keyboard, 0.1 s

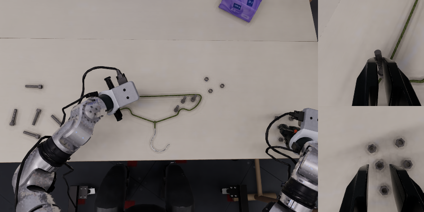R 410 675 115, 12 82 56, 98 1 -22, 25. L -55 653 213, 51 68 53, 44 32 -84, 8. Camera 719, 5 97 25, 100 -5 0

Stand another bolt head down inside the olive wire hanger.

L> d12 f1 s1 i1 q1 l4 x8
